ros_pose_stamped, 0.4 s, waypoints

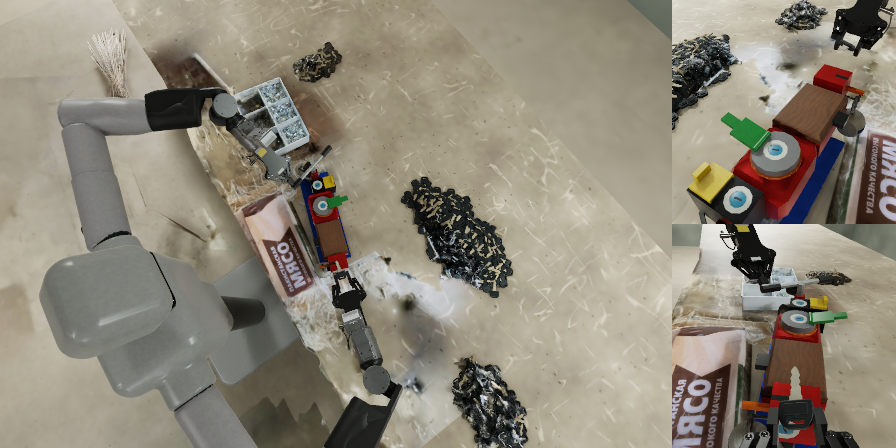R 399 -157 161, 27 93 -26, 96 -26 8, 26. L 435 157 145, 22 -79 -58, -96 -26 0, 0. Camera 336 -203 1046, 15 20 -97, 83 -56 1
right_pose: {position: {x: 0.3993, y: -0.1565, z: 0.1609}, orientation: {x: -0.614, y: -0.501, z: -0.503, w: 0.346}}
right_gripper: {position: 0.0255}
left_pose: {position: {x: 0.4349, y: 0.1572, z: 0.1450}, orientation: {x: 0.706, y: -0.538, z: 0.366, w: 0.280}}
left_gripper: {position: 0.0000}

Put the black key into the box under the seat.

right_pose: {position: {x: 0.3994, y: -0.1665, z: 0.1517}, orientation: {x: -0.649, y: -0.451, z: -0.495, w: 0.362}}
right_gripper: {position: 0.0000}
left_pose: {position: {x: 0.4342, y: 0.1540, z: 0.1439}, orientation: {x: 0.704, y: -0.540, z: 0.366, w: 0.281}}
